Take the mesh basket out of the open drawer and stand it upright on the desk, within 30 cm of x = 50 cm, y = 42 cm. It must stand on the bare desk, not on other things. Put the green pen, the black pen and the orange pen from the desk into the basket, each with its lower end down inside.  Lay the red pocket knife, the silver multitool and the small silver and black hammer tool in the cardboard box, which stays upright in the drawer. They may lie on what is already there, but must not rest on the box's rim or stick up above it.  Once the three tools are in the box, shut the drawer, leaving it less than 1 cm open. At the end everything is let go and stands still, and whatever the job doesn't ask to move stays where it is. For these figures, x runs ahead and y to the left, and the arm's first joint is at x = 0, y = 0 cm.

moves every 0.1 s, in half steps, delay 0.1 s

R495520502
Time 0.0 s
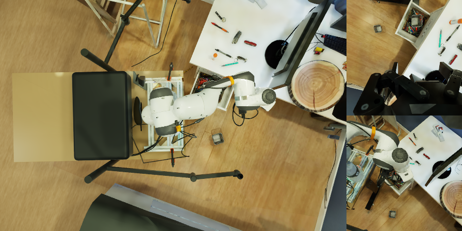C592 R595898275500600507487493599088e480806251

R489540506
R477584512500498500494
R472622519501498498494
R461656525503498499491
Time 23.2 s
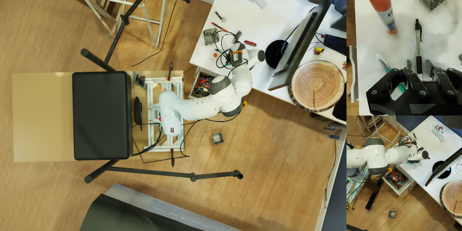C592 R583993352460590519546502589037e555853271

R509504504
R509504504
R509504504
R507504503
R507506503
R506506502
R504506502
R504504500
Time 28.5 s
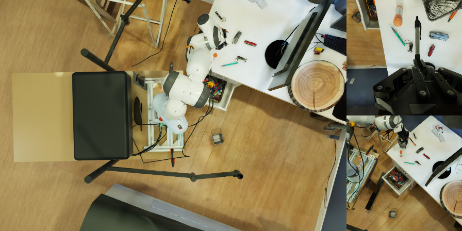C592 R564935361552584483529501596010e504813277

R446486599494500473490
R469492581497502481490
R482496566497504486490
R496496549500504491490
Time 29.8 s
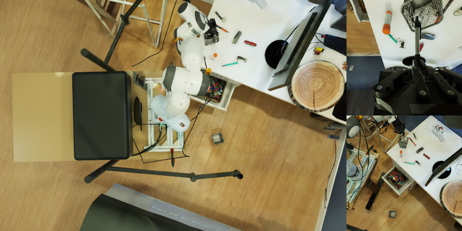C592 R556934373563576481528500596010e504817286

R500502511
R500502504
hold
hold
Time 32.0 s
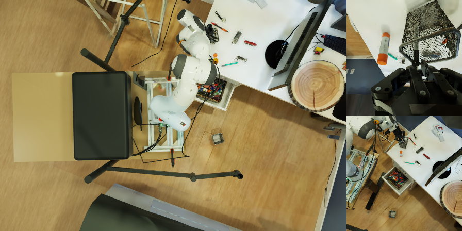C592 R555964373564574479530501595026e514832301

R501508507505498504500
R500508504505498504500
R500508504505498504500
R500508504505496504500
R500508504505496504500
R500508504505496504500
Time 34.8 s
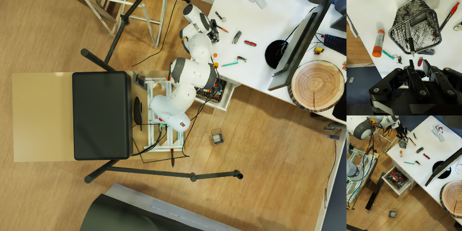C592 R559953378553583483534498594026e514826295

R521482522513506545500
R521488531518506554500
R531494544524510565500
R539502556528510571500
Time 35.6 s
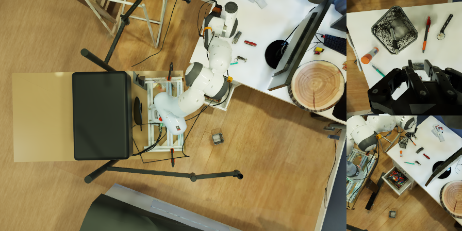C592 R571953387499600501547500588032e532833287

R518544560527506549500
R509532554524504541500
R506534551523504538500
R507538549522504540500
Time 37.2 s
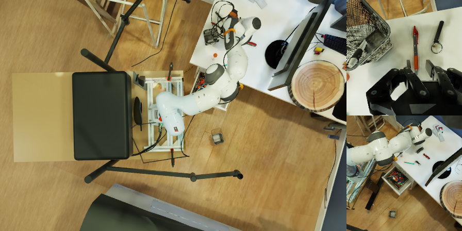C592 R576980397465592520553501585038e551864289

R500490509
R500490509
R500490509
R500490509
R500490509
R499490508
R498492506
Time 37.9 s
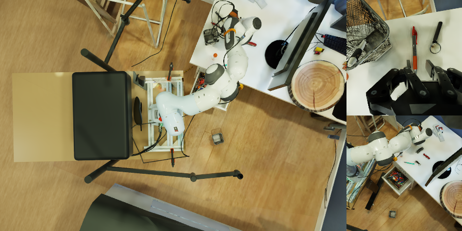C592 R577980398465591521552500585038e551864290

R497496503
hold
hold
hold
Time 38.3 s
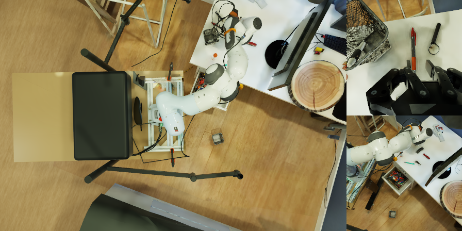C592 R577979398464591522552500585038e551864290

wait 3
R499512497
R499524497
R499544497499498502500
R501562498
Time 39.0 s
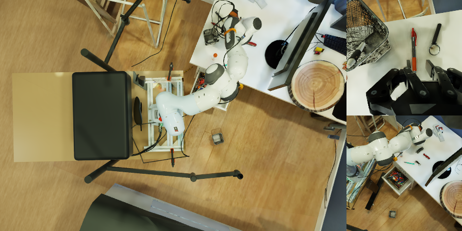C592 R576981398464591522552500586038e551866290

R502566501
R505562504
R506548507
R509534508
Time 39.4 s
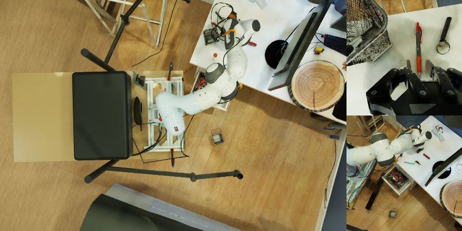C592 R575990397461590520551502586038e552871292

R511520509
R511510509502500494500
R510504507502500494500
R508502506
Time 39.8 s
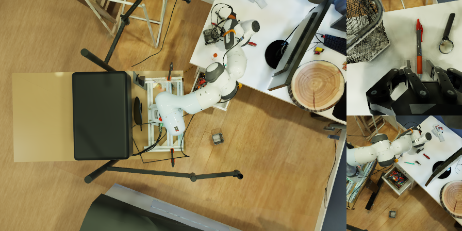C592 R575992397461590521551502586038e552873293

R509504504
R507504503
R507504503
R507504503
R508504501
R508504501
R508504501
R508504501
R507504503
R506504502
R504504502
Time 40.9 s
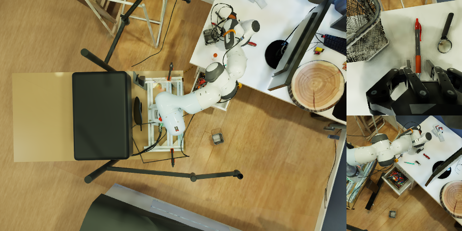C592 R576993398462590521551501586038e552873293

R504502502
hold
hold
hold
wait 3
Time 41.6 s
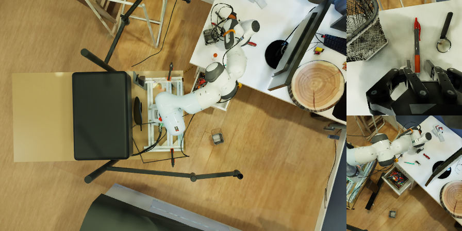C592 R576993398463590521551501586038e552874293

hold
hold
hold
R499500497498500499462
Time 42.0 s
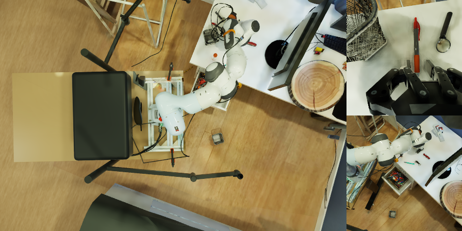C592 R576993398463590522551500586038e552874293

R499500497498500499462
R499500497498500499465
R499500497500500500474
R499500497500500500484
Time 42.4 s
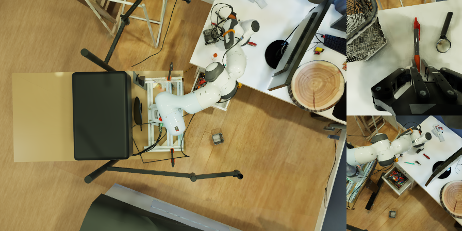C592 R576993398463590521551500586014e551874293

R499500497500500500490
R499500497500500500490
R499500497500500500490
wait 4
R499480497
R499462497
R499428497
R495398496498500499490
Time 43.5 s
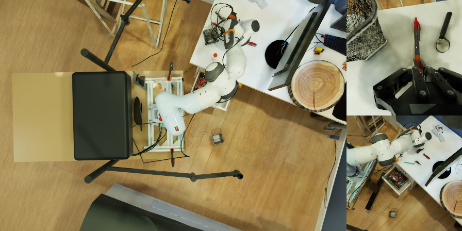C592 R577991399464591522551499586010e551871293

R488358488490498487490
R477330477484496478490
R467308466474492465490
R460298457465490454490
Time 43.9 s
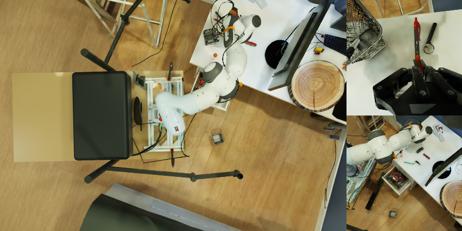C592 R578975401471593521549495587010e548861292

R458304447461492448490
R462312442461492444490
R460344432462494438490
R456372426461492433490
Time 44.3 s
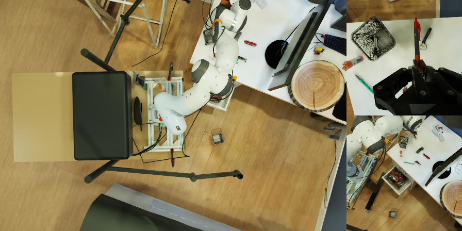C592 R573945399499600505541496591010e531837292

R447412420463492429490
R441440420465492426490
R442464423468494432490
R447478427472494438490
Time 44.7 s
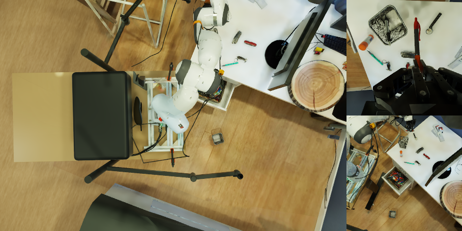C592 R564935392536593490533498594010e516825292

R460484437478496449490
R471486446484498456490
R483484458489500469490
R493480466492502477490
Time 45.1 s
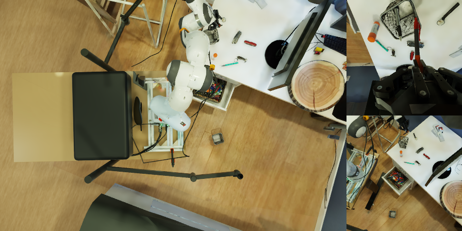C592 R558936386554582484528499596010e508822293

R497478472493502482490
R499478478494504484490
R497478481495504487490
R497478486498504490490
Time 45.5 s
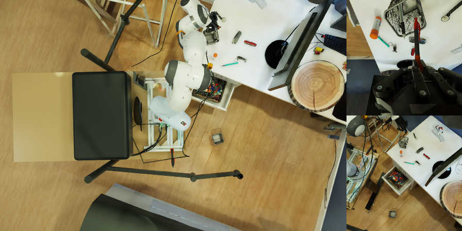C592 R557936384561578483527500596010e506822293

R499478487497504492490
R501478487498504495490
R501478487498504495490
R500478489498504495490
R498480488498504495490
R498480488498504495490
R498480488498504495490
R498480488498504495490
R498480488498504495490
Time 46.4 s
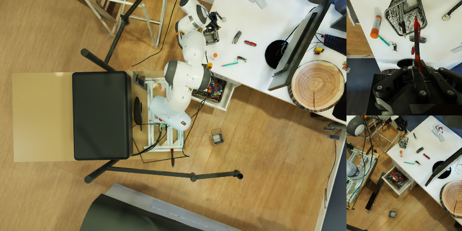C592 R557936384561577483527500596010e505822293

R498482490498504495490
R499488493
R500494496
hold
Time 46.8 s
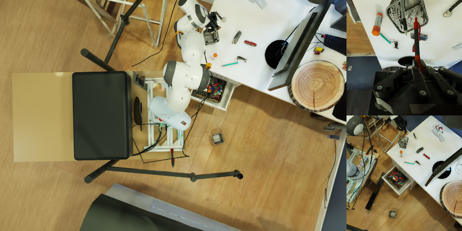C592 R557933383563575481529500596010e504821293

hold
hold
hold
hold
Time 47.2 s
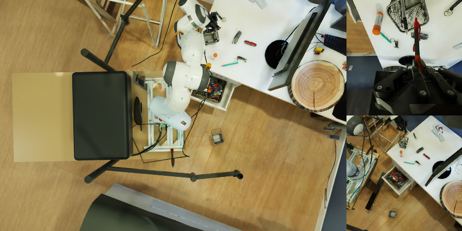C592 R557933382563575481529500596010e504821293

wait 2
R497518501
R497536501
R499568502
R502598505
R504618511
R504630517
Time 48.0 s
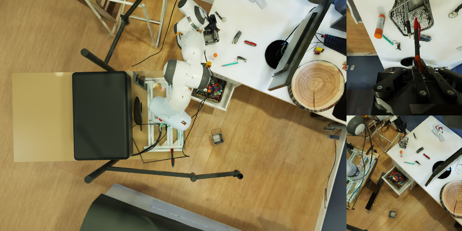C592 R557942380564574479530501595010e506824296

R504620521505496504490
R503604523505496504490
R503582528505496504490
R504568530505498504490
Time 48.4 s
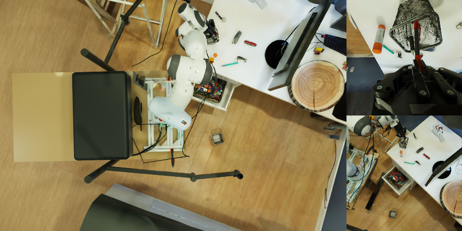C592 R557957378564574478530502595010e509829301

R504556532506498502490
R504548532506498502490
R504538530506496502516
R504530530505496504516
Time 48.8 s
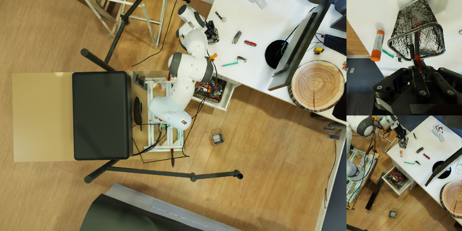C592 R557962379564574478530502595010e510832304

R505522528505496504516
R503518528505496504508
R503518528505496504500
R501520527505496504500
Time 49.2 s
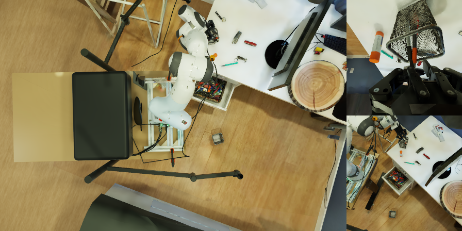C592 R557962379564574478530502595026e510833305

R502520525505496504500
R502520525505496504500
R502520525505496504500
R502520525505496504500
R502520525505496504500
R504518521
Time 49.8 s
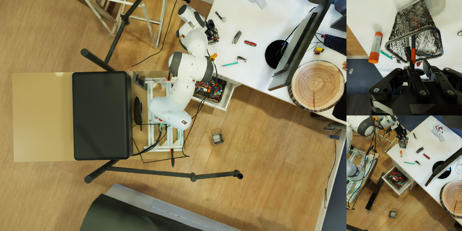C592 R557963380564575480529501596026e511833305

R503514514
R502508510
R500502504
hold
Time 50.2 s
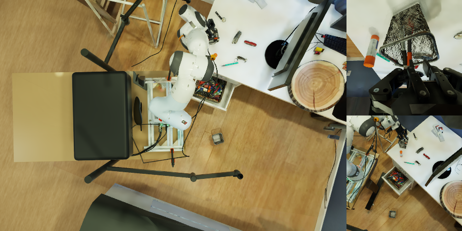C592 R557965382563575481529500596026e511835306

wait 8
R499478497
R499458497
R511434496500500504500
R519416491500500509500
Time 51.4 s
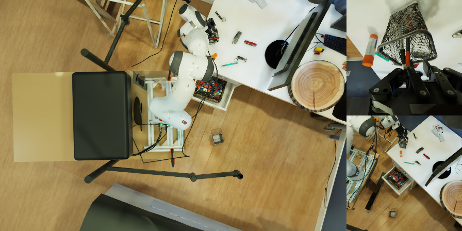C592 R558962384564575482528499596026e511833305

R552430481504502521500
R582452472506502531500
R621482463511502544500
R647506457514504554500
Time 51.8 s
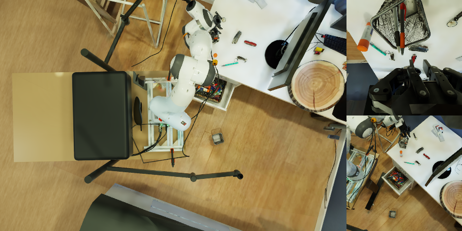C592 R569953383555582485528499596026e515830298

R661522461516504559505
R665528471516502559505
R661544487517500557513
R657560500519500556509
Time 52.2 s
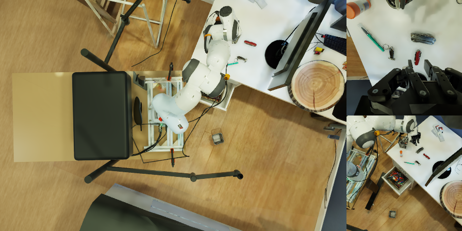C592 R596954374530595490530501595033e529833290

R642574509519500552515
R630580511516502548508
R595592513510502542510
R566598518507502534500
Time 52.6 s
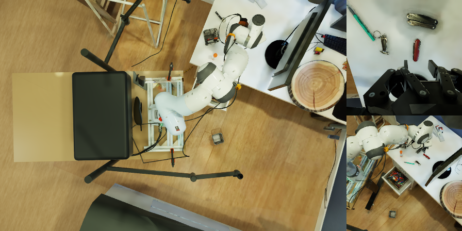C592 R619963371511599498530499595049e543847287

R529598523505500524500
R505592524503500519500
R491572520501502513500
R489552515500502511500
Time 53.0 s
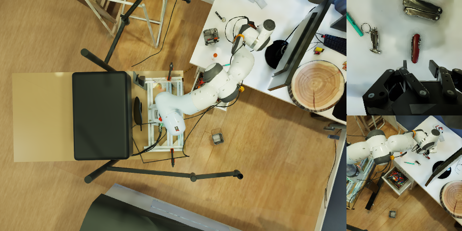C592 R624975372504600500530499595052e550860289

R490528513500502509500
R492512509499502508500
R493504506499502506500
R491504505499500506500
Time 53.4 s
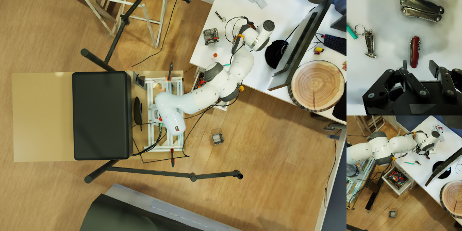C592 R624979373503600500530499595052e551865290

R488506502499500508500
R487506501499500508500
R487506501499502508500
R487506501499502508500
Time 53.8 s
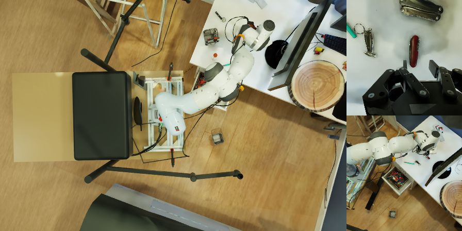C592 R625979374503600501530498595052e551865290

R487506501499502508500
R487506501499502508500
R487506501499502508500
R487506501499502508500
R488506502497502507500
R491504500
R495504502
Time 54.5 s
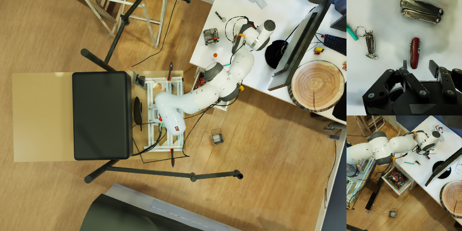C592 R623980373501600500531500595052e551865291

hold
hold
hold
hold
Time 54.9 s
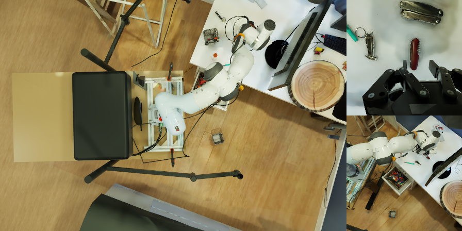C592 R623980374500600500531500595052e551866291

hold
R500512500
R502524501
R502544501
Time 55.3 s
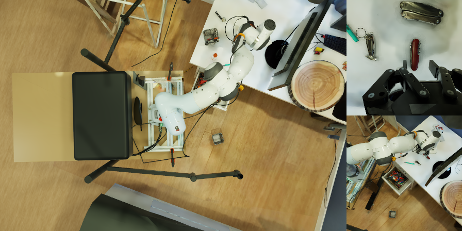C592 R623981374500600499531501595052e551867291

R504562500
R506566501
R510562502
R513548506
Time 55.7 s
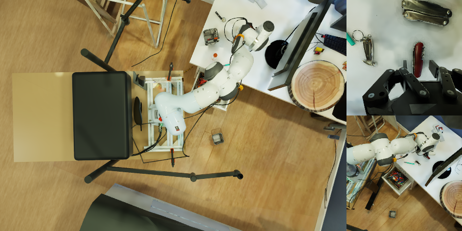C592 R621988373497600498531503595052e552871292

R517534507505500493500
R517518507505500493500
R517508507503500493500
R515502506503500493500
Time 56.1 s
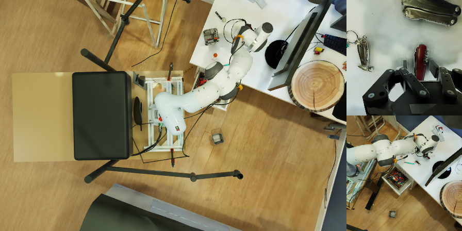C592 R621993373497600498531502595052e552875293

R515502506503500493500
R513502506503500493500
R514504504502500494500
R514504504502500494500
R512504503502500494500
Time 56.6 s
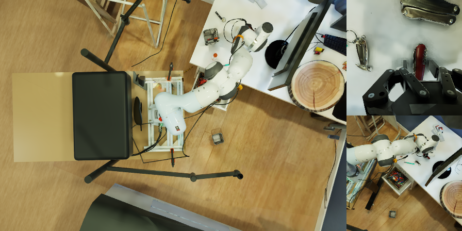C592 R622993373497600499531502595052e552876293

R512504503502498494500
R510504502502498494500
R510504502502500494500
R510504502502500494500
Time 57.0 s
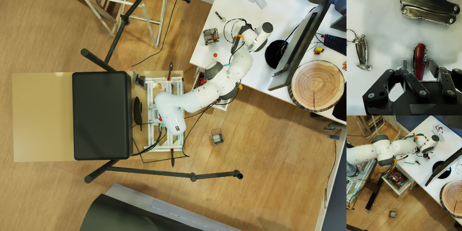C592 R622993373497600499531502595052e552876293

R510504502502500494500
R510504502502500494500
R510502502502500494500
R510502502502500494500
R508502501
R507502503
